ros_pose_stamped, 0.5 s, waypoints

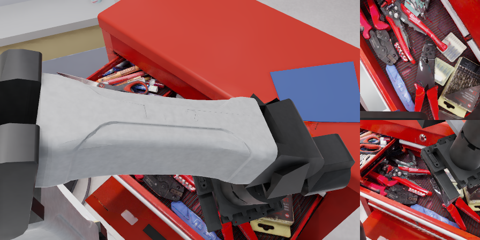R 208 -129 84, 19 32 -93, 85 -53 -1, 62. Camera 9 -192 605, 44 39 -81, 66 -75 0
pose: {position: {x: 0.2082, y: -0.1293, z: 0.0835}, orientation: {x: -0.859, y: -0.476, z: -0.160, w: 0.095}}
gripper: {position: 0.0618}

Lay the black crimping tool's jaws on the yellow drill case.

pose: {position: {x: 0.2127, y: -0.1461, z: 0.0877}, orientation: {x: -0.856, y: -0.470, z: -0.186, w: 0.108}}
gripper: {position: 0.0616}
